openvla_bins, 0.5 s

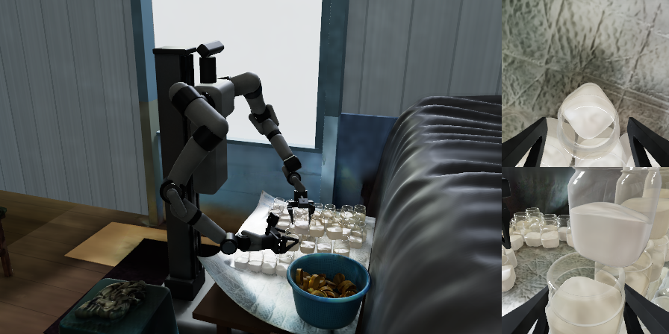R 156 268 1744, 91 -7 41, 41 31 -86, 56. L 214 236 1969, 1 100 3, -100 1 -1, 68. Base. Camera 978, 0 -94 -34

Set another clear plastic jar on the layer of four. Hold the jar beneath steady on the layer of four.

128 128 128 128 128 128 146 127 133 130 129 128 128 193 128 128 128
